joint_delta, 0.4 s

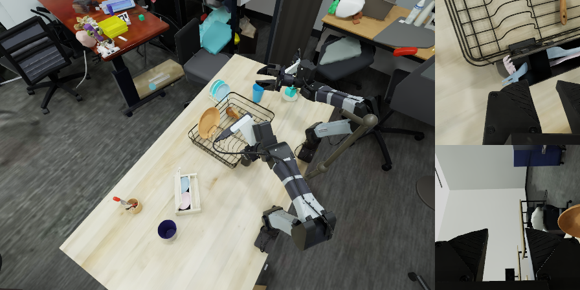R joints -21 54 36 18 -40 89, 355 -259 314, 95 33 -1, 0 -1 -100, 42. L joints -38 61 66 -56 4 -21, 225 52 227, 44 -44 -78, -39 -88 27, 33. Camera 63 583 1060, 29 -46 -84, -85 -53 0

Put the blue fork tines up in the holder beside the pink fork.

R500500500500500500501 L595476543395561592507
